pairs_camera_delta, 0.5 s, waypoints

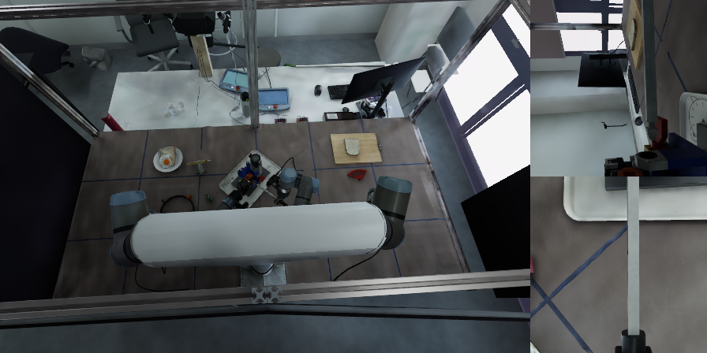R 91 145 1567, -9 51 86, 61 -65 45, 19. L -86 29 1601, 62 -65 43, -9 49 87, 20. Camera 1651, 0 -42 -91

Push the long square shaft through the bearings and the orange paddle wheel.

R: position x=+0 y=+0 z=+0 rotation rx=+0.1 ry=+0.1 rz=+0.1 grip=-19 | L: position x=+2 y=-1 z=+5 rotation rx=-0.1 ry=+0.2 rz=+0.0 grip=-20
